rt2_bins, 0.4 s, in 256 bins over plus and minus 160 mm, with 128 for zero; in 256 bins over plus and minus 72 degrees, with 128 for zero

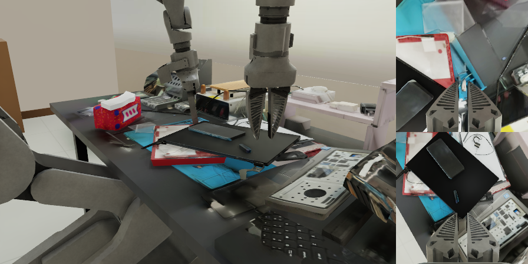R 540 -295 111, 6 7 -100, 89 -46 2, 26. L 623 108 19, 15 -9 -99, 52 85 0, 26. Camera 36 -763 356, 53 77 -34, 82 -57 0

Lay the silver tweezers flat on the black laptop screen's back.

0 128 128 128 128 128 128 199 130 128 129 128 128 128 196
